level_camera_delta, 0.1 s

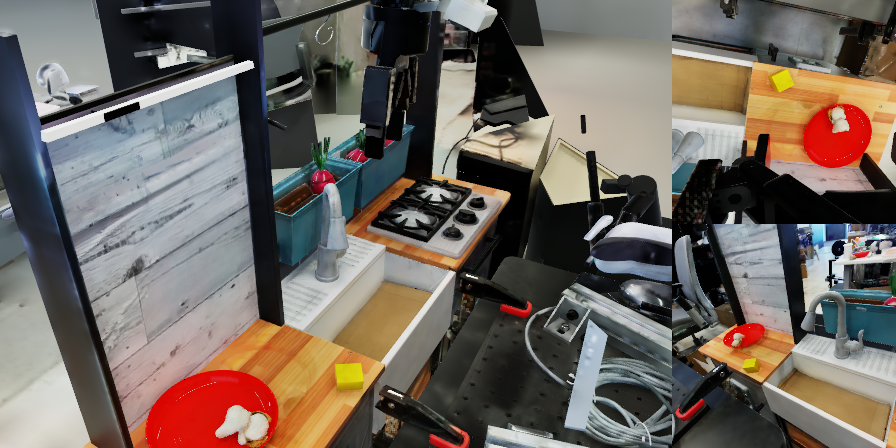R 58 265 644, -6 99 -11, -32 -13 -94, 87. Camera 656, 0 50 87, 100 0 0

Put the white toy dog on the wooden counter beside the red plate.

R476531490501496501500
